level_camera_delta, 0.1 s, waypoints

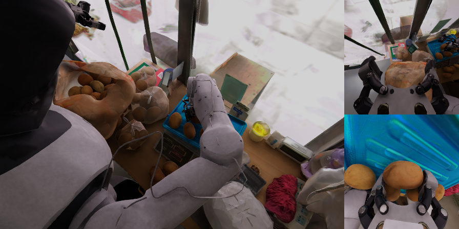R 119 826 483, 5 100 3, 99 -5 -9, 88. L -287 469 731, 66 57 49, 61 -1 -80, 120. Camera 958, 0 85 53, 100 0 0

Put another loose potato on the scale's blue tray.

R500505501500500500459
